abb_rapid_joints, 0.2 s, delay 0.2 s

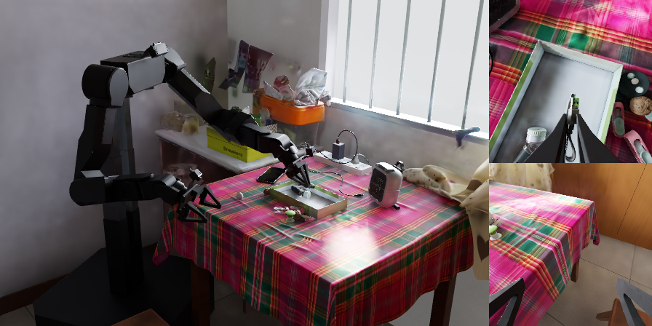R joints 4 16 -12 -105 -20 6 37, 440 -331 99, 92 -1 -39, -2 -100 -3, 99. L joints 50 -2 -50 54 35 25 -52, 651 28 86, 64 -11 -76, -20 -98 -3, 11. Camera 1045 -1661 792, -33 88 -34, 94 35 0
T_ROB_R: MoveAbsJ [4.0,15.6,-12.2,-104.7,-19.6,5.7,36.6], vmax, fine, tool0;
T_ROB_R: g_MoveTo 99.2;
T_ROB_L: MoveAbsJ [50.4,-2.0,-50.1,54.4,35.1,25.0,-51.6], vmax, fine, tool0;
T_ROB_L: g_MoveTo 10.5;

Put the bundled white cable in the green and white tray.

T_ROB_L: MoveAbsJ [53.6,-0.2,-47.4,40.2,37.6,20.0,-42.0], vmax, fine, tool0;
T_ROB_L: g_MoveTo 0.0;
